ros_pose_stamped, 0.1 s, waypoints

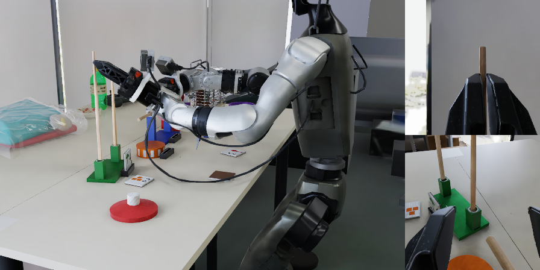R 416 74 146, 38 91 -15, 92 -38 3, 52. L 410 297 262, 74 41 54, 48 -88 0, 4. Camera -159 1178 400, 34 -90 -27, -93 -35 0
right_pose: {position: {x: 0.4162, y: 0.0740, z: 0.1459}, orientation: {x: -0.626, y: -0.430, z: -0.547, w: 0.353}}
right_gripper: {position: 0.0525}
left_pose: {position: {x: 0.4101, y: 0.2974, z: 0.2623}, orientation: {x: -0.463, y: -0.120, z: -0.851, w: 0.218}}
left_gripper: {position: 0.0041}

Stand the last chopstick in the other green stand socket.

right_pose: {position: {x: 0.4170, y: 0.0738, z: 0.1451}, orientation: {x: -0.627, y: -0.431, z: -0.546, w: 0.350}}
right_gripper: {position: 0.0529}
left_pose: {position: {x: 0.4101, y: 0.2976, z: 0.2575}, orientation: {x: -0.466, y: -0.120, z: -0.849, w: 0.218}}
left_gripper: {position: 0.0000}
